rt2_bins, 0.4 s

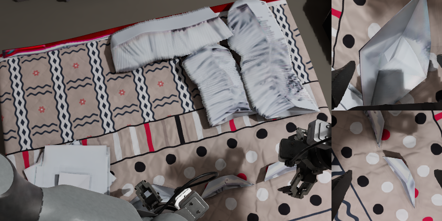R 290 -272 118, 14 27 -95, 88 -48 0, 100. L 317 5 32, 37 -1 -93, -86 -37 -34, 99. Camera 150 42 1137, 32 -11 -94, -32 -95 0

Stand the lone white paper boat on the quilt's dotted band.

0 128 128 128 128 128 128 1 114 140 182 128 128 128 0
